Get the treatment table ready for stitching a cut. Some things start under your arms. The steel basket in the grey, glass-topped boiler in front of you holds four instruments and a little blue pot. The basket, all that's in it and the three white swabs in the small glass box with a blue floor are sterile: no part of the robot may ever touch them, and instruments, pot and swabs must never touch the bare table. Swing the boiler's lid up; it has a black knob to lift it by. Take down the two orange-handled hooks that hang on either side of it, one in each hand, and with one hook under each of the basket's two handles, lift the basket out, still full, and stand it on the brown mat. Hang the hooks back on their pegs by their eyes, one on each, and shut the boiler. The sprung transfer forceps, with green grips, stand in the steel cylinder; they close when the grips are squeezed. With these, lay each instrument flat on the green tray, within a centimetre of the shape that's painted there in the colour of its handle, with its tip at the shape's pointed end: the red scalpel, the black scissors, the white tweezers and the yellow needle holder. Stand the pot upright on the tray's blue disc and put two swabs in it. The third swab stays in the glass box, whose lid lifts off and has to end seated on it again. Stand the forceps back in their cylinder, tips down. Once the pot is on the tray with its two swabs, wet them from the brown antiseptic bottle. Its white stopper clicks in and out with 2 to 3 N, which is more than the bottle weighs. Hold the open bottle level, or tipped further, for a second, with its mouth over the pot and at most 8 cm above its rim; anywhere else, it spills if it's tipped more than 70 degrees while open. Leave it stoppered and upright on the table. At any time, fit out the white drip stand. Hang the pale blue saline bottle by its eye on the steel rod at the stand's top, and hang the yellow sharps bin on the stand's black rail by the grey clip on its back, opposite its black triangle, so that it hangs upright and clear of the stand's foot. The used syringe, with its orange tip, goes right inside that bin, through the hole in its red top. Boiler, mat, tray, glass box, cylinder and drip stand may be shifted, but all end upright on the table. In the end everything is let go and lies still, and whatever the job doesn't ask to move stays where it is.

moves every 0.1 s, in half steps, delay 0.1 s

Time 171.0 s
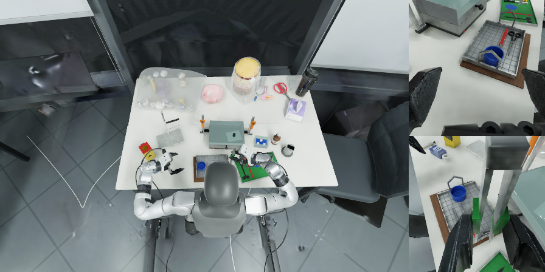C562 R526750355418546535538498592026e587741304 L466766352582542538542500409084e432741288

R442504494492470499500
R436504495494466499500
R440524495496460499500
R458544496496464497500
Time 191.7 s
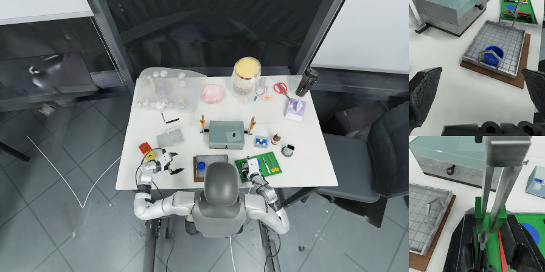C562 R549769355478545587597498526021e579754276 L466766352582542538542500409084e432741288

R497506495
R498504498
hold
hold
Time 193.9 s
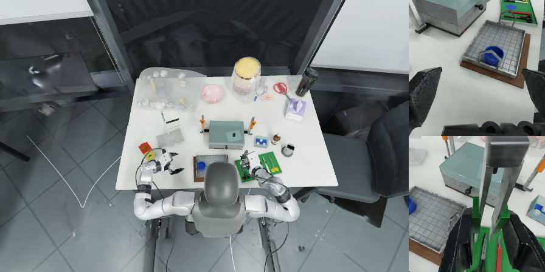C562 R542751355463544582590495544026e588745289 L466766352582542538542500409084e432741288

R439500505491476505500e505478551
R432504506493474503500e497482560
R432502510496476501500
R428506508493476503500
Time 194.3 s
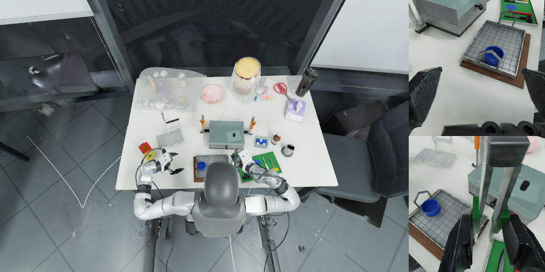C562 R530749356448544573580496560026e588741300 L466766352582542538542500409084e432741288

R426508509494474501500
R432508510494476501500
R434510511494476499500
R431508514496474497500
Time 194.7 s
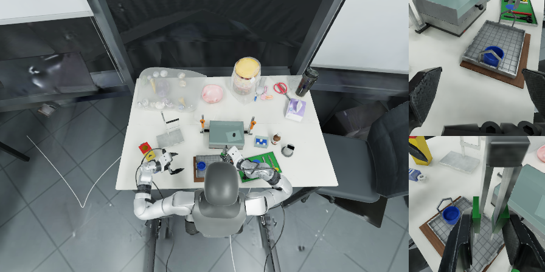C562 R516749356435544562569499573026e583742312 L466766352582542538542500409084e432741288

R433504514498474498500
R431506516496474497500
R427504516498474498500
R435502517498476498500
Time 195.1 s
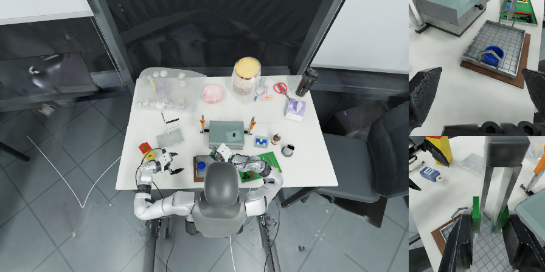C562 R502749357425545548554500584026e575743322 L466766352582542538542500409084e432741288

R445512516500476498500
R453514517500476500500
R455512518502478500500
R472502514502486500500
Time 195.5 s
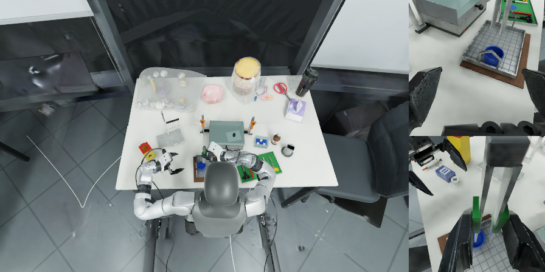C562 R492752358418547534539501592026e568742327 L466766352582542538542500409084e432741288

R488508510502492500500
R497512510502494502500
R499512510504494503500
R499512510
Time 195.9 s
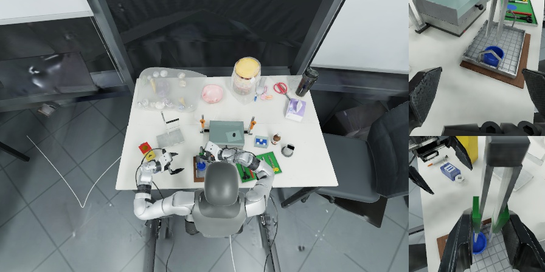C562 R489755358416547528532501595026e566742328 L466766352582542538542500409084e432741288

R499508510504498503500
R499508510501498504500
R499506510502496502500
R501508510
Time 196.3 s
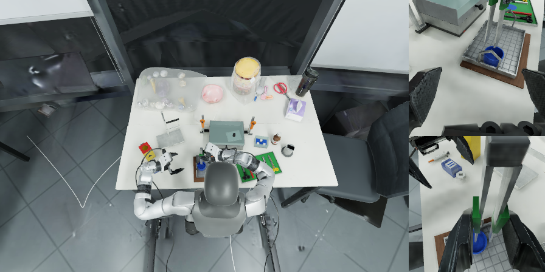C562 R489758358415547526529501596026e567743327 L466766352582542538542500409084e432741288

R501502510
R499494510
R499490510
R499490508
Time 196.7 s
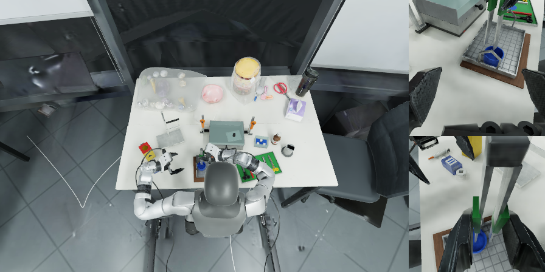C562 R489760358415547525528501596026e567744327 L466766352582542538542500409084e432741288

R499490508
R499490508
R499490508
R499490508
R499492504
R500496502
hold
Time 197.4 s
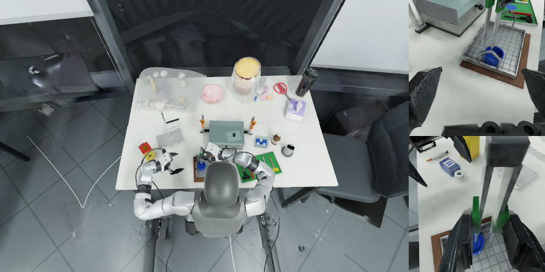C562 R489759359415546526529500596026e567743327 L466766352582542538542500409084e432741288

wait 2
R500512500
R502522500
R502524500
R502526498
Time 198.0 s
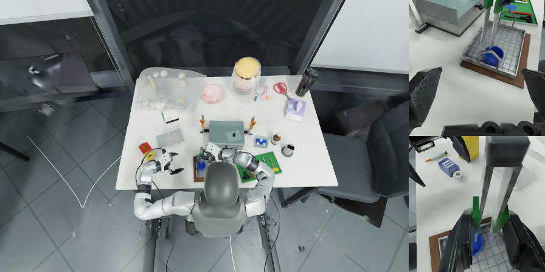C562 R489760360415546526529500596026e567744327 L466766352582542538542500409084e432741288

R502524498
R503526496
R501524496
R501524496
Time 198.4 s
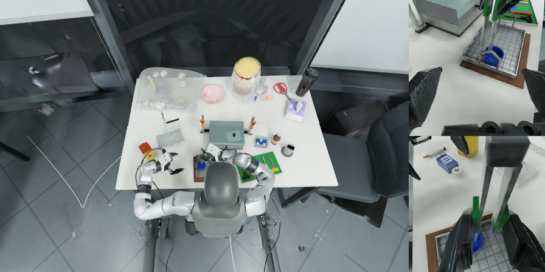C562 R490763360415546526529499596026e567745326 L466766352582542538542500409084e432741288

R501524496
R501520496
R499514496
R499510496
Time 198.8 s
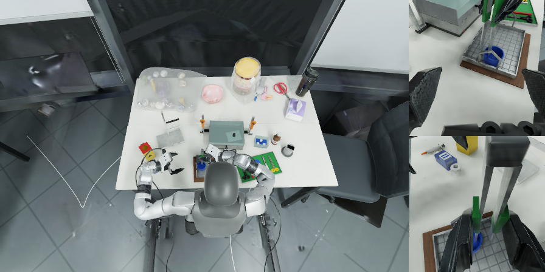C562 R490766360415546527529499596026e567746325 L466766352582542538542500409084e432741288

R501508496
R501508494
R501508494
R501506496
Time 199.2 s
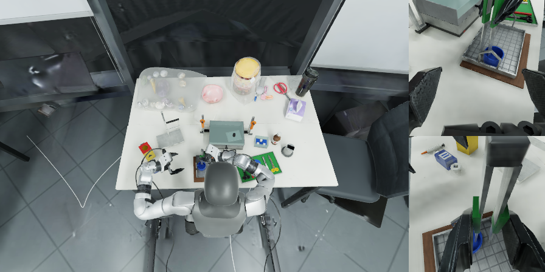C562 R490766360415546526529500596026e567746325 L466766352582542538542500409084e432741288

hold
hold
R500500498500500500490
hold
R500500500502500500477
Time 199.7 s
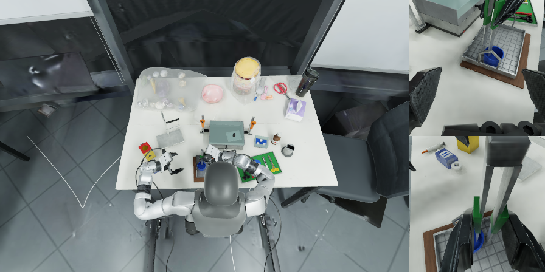C562 R490767360415546526529500596023e567747325 L466766352582542538542500409084e432741288

R500500500500500500479
R500500500500500500482
R500500500500500500482
R500500500500500500482
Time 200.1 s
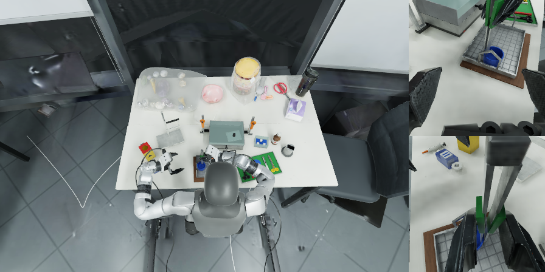C562 R490767360415546526529500596019e568746325 L466766352582542538542500409084e432741288

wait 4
R506470501
R512440500
R530404502500512500490
R540390500500522502490
R561418499498524502490
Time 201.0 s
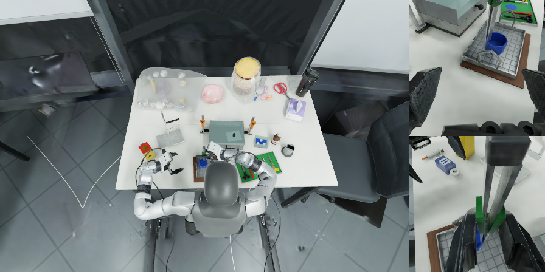C562 R493757361417547530534498594019e570742326 L466766352582542538542500409084e432741288

R571452498498522502490
R580472504500524502490
R550482501500514502490
R548486501501512504490
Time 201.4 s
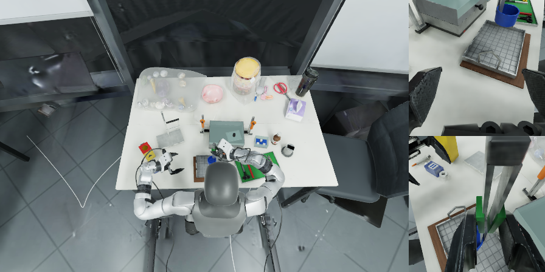C562 R506749361422547542547499588019e577739322 L466766352582542538542500409084e432741288

R560494505499516504490
R582496508500522502490
R548488505503512505490
R552490506503512505490
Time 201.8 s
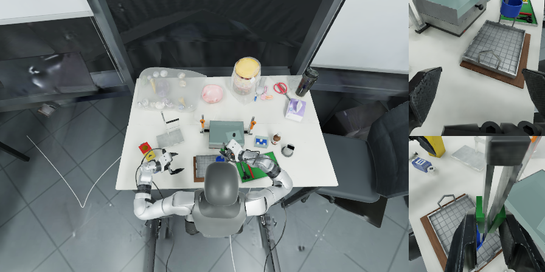C562 R517749361427548549556500583019e584738314 L466766352582542538542500409084e432741288

R562490507503516505490
R585496512502522500490
R553488510504514503490e513500466
R557486512506514501490e511500465
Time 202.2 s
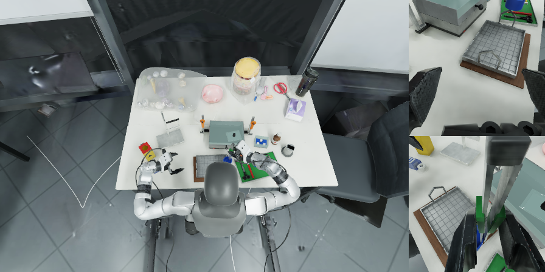C562 R528750361431548554562501578019e589736305 L466766352582542538542500409084e432741288

R569492512504518501490
R591498513502524498490
R560490515506516501490
R563488513506516501490
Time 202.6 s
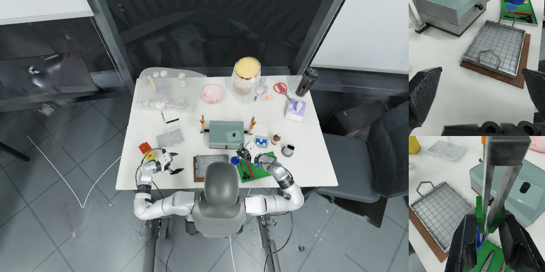C562 R539750362436548561569501572019e591736297 L466766352582542538542500409084e432741288

R573492513504518501490
R591496513504524499490
R563490513504516499490
R565492512504516499490
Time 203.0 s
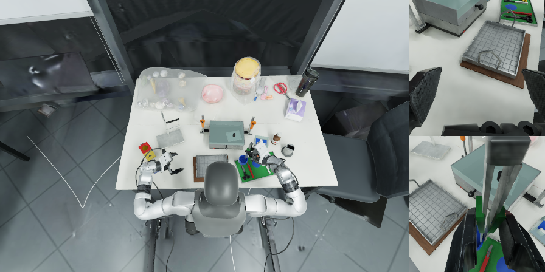C562 R550750363442547567576501565019e591735291 L466766352582542538542500409084e432741288

R575496511504518499490
R594502510502524498490
R565496510504518499490
R559514509502520500490
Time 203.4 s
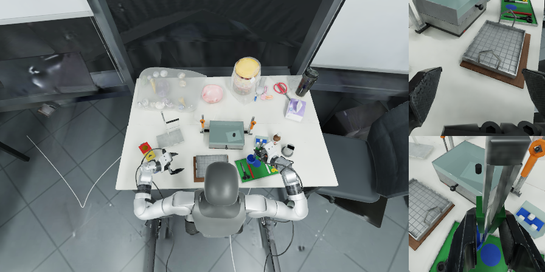C562 R562751364449547573582501557019e591735287 L466766352582542538542500409084e432741288

R560534507502524500490
R566544506500528500490
R548528505503518496490
R526530504501512496490
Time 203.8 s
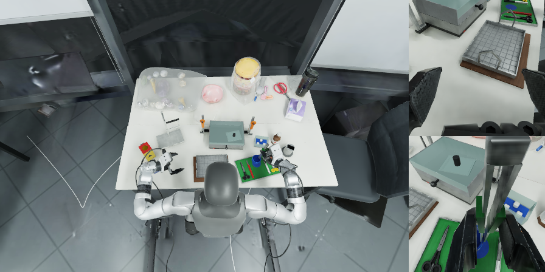C562 R570755365458545579589501546019e590738284 L466766352582542538542500409084e432741288

R514538502500508498490
R508542499498508500490
R510536499498506498490
R508530499498506498490
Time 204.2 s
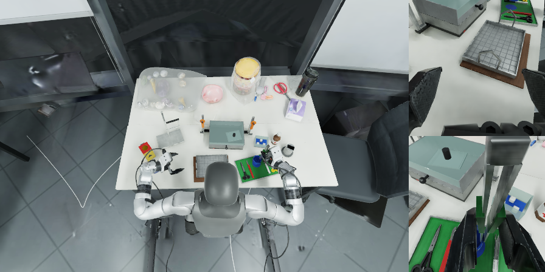C562 R572761365462545581590501543019e589741283 L466766352582542538542500409084e432741288

R508528497498506498490
R508524497
R508520497
R506518499
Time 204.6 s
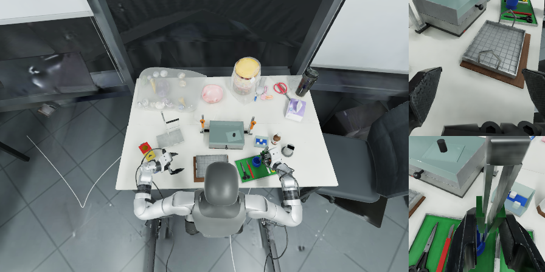C562 R572765365463545581591500541019e588743282 L466766352582542538542500409084e432741288

R506520499
R506518499
R506510499
R504504499
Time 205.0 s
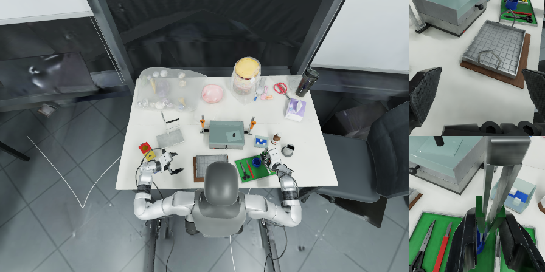C562 R572767365464546581592500540019e588744282 L466766352582542538542500409084e432741288

R504502499
R504502499
R504502499
R504502499
R504502499
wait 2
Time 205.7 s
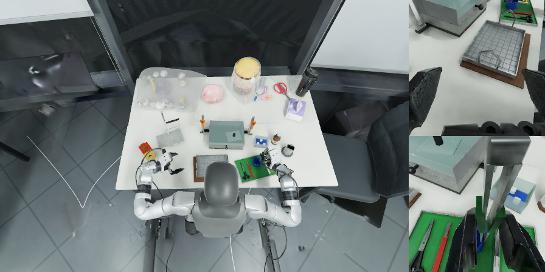C562 R573768365464546581592500540019e588744282 L466766352582542538542500409084e432741288

hold
hold
R500500500500502500509
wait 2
R498500500500500500509
